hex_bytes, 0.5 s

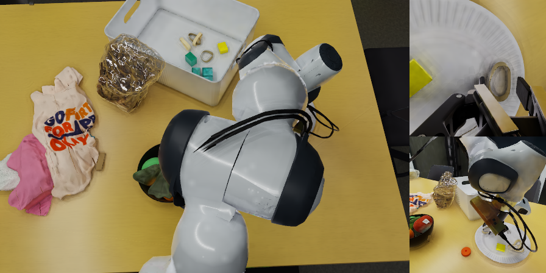R 150 983 514, -36 93 11, -88 -37 28, 42. Camera 1014, 0 92 40, 100 0 0

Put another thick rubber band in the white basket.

80980380580080080083A
